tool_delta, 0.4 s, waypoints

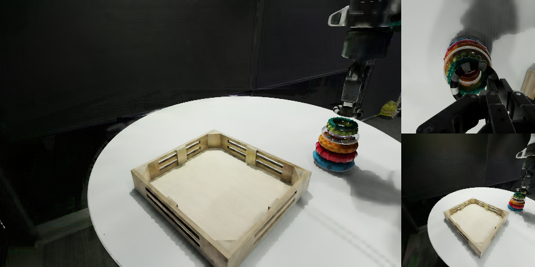R 322 211 463, 0 100 -4, -61 -3 -79, 11. Camera 376, -2 49 87, 100 4 0

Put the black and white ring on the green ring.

R496493503504497500489
